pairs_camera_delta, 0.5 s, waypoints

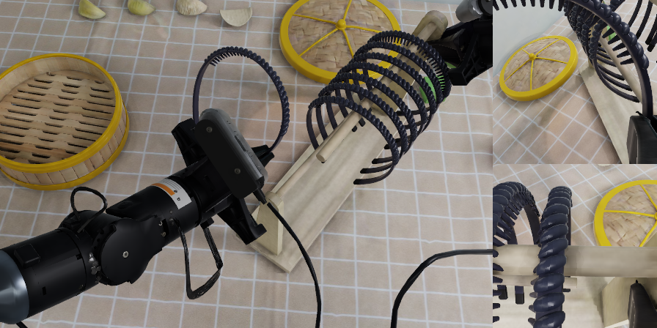R 250 -159 741, -61 -11 78, 61 -69 38, 11. L 16 -8 635, 63 -36 68, 55 83 -7, 3. Camera 753, 0 -50 -86

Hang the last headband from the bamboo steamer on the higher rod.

R: position x=+0 y=+0 z=+0 rotation rx=+0.1 ry=+0.0 rz=+0.0 grip=-5 | L: position x=+50 y=+30 z=-44 rotation rx=+7.0 ry=+11.7 rz=-11.4 grip=-3
